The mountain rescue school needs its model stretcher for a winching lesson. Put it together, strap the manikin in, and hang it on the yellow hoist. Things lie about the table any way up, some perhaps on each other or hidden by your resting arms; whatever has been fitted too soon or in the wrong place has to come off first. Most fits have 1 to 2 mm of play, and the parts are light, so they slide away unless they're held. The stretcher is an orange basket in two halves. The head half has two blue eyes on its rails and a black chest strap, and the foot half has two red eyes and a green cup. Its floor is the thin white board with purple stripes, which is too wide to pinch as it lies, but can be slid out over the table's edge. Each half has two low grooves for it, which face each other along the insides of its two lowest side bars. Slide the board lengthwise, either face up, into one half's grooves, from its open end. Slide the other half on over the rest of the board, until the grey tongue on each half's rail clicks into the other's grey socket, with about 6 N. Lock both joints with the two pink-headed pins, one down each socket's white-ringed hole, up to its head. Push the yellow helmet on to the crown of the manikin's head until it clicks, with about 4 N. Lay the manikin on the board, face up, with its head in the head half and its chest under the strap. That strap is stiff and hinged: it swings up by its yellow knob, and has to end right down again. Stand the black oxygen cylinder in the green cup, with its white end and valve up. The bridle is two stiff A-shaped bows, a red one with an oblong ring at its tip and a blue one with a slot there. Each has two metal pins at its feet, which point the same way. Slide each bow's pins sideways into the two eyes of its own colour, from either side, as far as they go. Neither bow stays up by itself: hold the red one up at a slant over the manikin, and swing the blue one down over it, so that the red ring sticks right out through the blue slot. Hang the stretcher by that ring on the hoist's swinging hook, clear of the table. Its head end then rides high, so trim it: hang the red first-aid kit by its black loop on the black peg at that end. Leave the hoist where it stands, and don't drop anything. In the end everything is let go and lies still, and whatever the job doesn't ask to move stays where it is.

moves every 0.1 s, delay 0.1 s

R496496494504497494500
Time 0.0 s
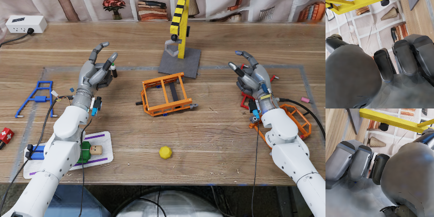C559 R556680410414485548462457418094e595657267 L459672410582472550464544582094e421657268

R491492489508494489500
R488490483511491485500
R486490481513490482500
R487488481514490481500
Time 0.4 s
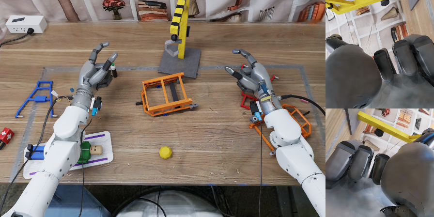C559 R552676405408494538465474410094e598656267 L459672410582472550464544582094e421657268

R487488482514490481500
R486489484515490481500
R486489486515490482500
R487490488515490482500
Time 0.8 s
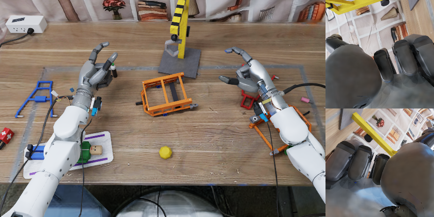C559 R546672397404514525475502403094e602653269 L459672410582472550464544582094e421657268

R487491490516490482500
R487492493516490483500
R487493495516490483500
R488493496517490483500
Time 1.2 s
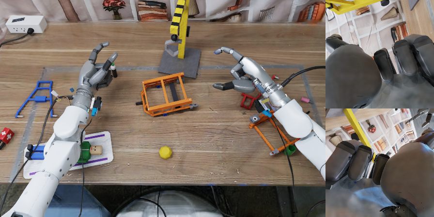C559 R539671392407534515494528404094e604649276 L459672410582472550464544582094e421657268

R488492496517490483500
R488492497517490483500
R487491497517490484500
R487492497517490484500
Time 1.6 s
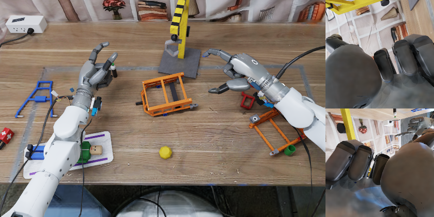C559 R534670389416553512518549415094e604644284 L459672410582472550464544582094e421657268

R487492497517490484500
R486492497517490483491
R484492497517490483491
R484494497517489484486
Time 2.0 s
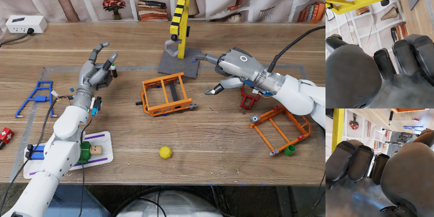C559 R528670386429569515543559432087e605639289 L459672410582472550464544582094e421657268

R484495497517489484490
R483496497517489483485
R482496497517489483490
R482497497517489483485
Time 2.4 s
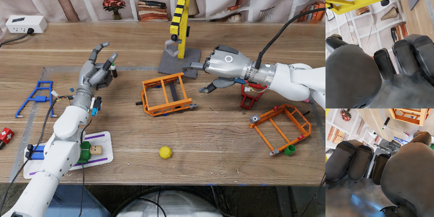C559 R522671385445580523567559455065e606635293 L459672410582472550464544582094e421657268

R483498498517489483490
R482500498516489484485
R481503498516489483490
R481508500516489483490
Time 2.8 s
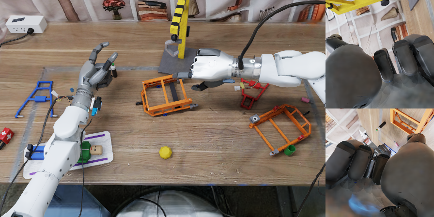C559 R516673384462585536585547478043e605632297 L459672410582472550464544582094e421657268

R479511501517489483495
R479517502516489482500
R478521502515489482500
R479525504515490482500
